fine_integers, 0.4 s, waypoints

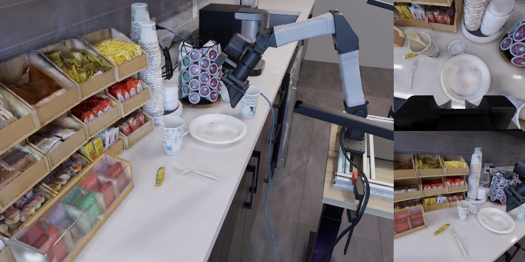R 426 122 137, 47 19 -86, 15 -98 -13, 34. Camera 119 1219 681, 33 -80 -50, -92 -38 0
42642,12161,13654,-28783,-1647,-7396,3399

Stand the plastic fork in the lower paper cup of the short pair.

43770,17309,11656,-28813,-1345,-7423,3468
